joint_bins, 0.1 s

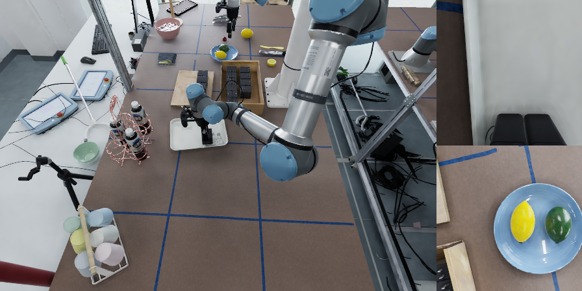R joints 38 -82 132 -102 115 75, 345 -319 202, 1 1 -100, -26 -97 -1, 87. L joints -46 -107 -95 -100 -126 -60, 463 380 42, -12 -1 -99, 13 -99 -1, 81. Camera 373 1117 1008, 2 -57 -82, -100 -4 0

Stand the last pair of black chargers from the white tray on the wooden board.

128 128 128 128 128 128 255 128 128 128 128 128 128 226
